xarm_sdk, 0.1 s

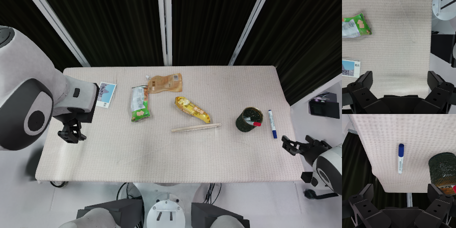R 362 -500 137, 71 3 -70, -6 100 -1, 85. L 326 237 310, -2 1 -100, -100 1 2, 85. Camera 155 -25 831, 38 2 -93, 5 -100 0
right.set_servo_cartesian([361.8, -500.5, 137.4, -179.0, 45.3, -176.1])
right.set_gripper_position(848)
left.set_servo_cartesian([326.1, 237.4, 310.2, 178.9, 0.3, -90.5])
left.set_gripper_position(850)

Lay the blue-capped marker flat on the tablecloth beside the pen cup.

right.set_servo_cartesian([356.7, -498.6, 138.1, -179.9, 43.9, -176.8])
right.set_gripper_position(850)
